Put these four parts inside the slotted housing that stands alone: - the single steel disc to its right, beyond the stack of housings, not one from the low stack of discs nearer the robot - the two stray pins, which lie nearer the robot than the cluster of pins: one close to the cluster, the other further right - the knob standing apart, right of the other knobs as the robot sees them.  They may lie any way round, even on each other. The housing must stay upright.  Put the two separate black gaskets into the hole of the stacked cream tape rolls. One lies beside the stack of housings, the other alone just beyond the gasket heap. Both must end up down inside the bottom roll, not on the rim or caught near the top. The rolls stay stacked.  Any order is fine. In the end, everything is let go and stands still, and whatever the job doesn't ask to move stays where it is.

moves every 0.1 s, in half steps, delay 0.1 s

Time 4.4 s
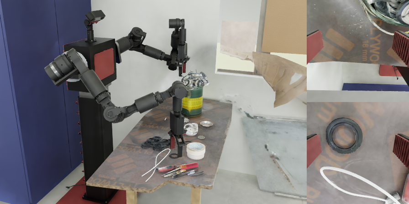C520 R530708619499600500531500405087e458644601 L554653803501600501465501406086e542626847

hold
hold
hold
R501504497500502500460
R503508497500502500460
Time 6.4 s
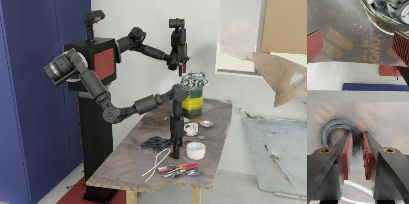C520 R531711619500600500531500405013e458645602 L554653803501600501465501406086e542626847

R499502498498500501495
R500502496500500500495
R499490496
R499478498
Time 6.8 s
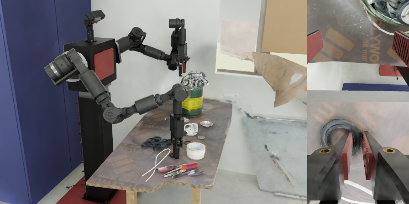C520 R531711619500600500531500405013e458645602 L554653803501600501465501406086e542626847

R500472500
R500472500
R502470499
R503470501
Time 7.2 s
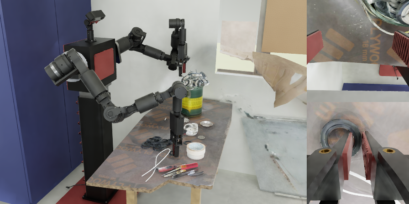C520 R530706618499600499531500405013e459643601 L554653803501600501465501406086e542626847

R503470501
R500482500
R500494500
hold
